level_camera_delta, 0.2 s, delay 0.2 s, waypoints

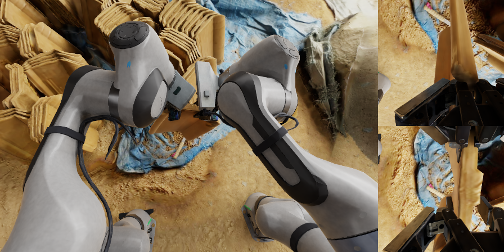R 27 607 251, -51 86 -5, -9 1 100, 40. L -38 582 244, 17 98 2, -13 0 99, 9. Camera 1015, 0 95 30, 100 0 0

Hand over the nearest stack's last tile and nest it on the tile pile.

R500508498501504499460 L500500500500500500492
